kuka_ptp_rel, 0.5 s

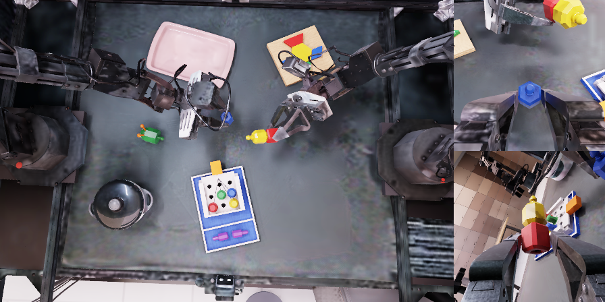R joints -41 23 48 102 86 -99, 31 -94 112, -61 79 -1, 36 27 -89, 31. L joints 20 11 41 61 -25 -42, 78 15 64, -11 -80 -60, -99 13 1, 25. Camera -104 4 708, 15 1 -99, 4 -100 0

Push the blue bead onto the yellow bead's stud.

R: PTP_REL {A1 -0.82, A2 5.26, A3 -9.80, A4 -2.94, A5 2.19, A6 -9.03}
R: GRIP(20.8)
L: PTP_REL {A1 0.32, A2 -0.62, A3 11.10, A4 -23.30, A5 -22.65, A6 32.93}
L: GRIP(14.8)
